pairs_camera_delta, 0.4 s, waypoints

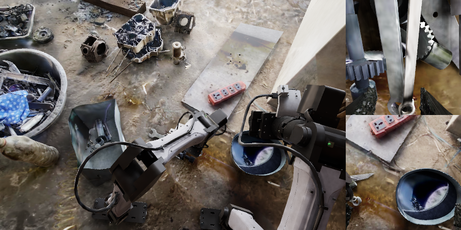R 271 19 583, 2 -13 99, 100 7 -1, 94. L 83 132 820, -3 42 91, 52 -77 37, 41. Camera 865, 1 -39 -92

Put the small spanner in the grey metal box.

R: position x=+0 y=+0 z=+0 | L: position x=+5 y=-5 z=+12 rotation rx=+1.5 ry=+0.7 rz=+0.1 grip=-1
